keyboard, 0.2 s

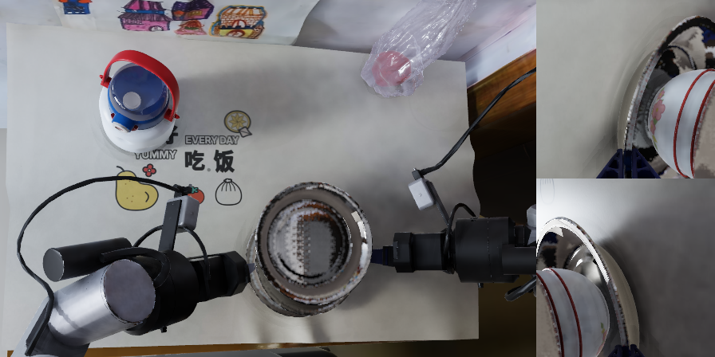R 309 838 43, -79 61 7, 62 78 9, 7. L 156 838 24, 71 67 22, 67 -74 8, 7. Camera 866, 21 96 18, 98 -22 0

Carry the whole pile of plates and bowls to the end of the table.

R> a1 r2 x7 L> r2 w1 x7
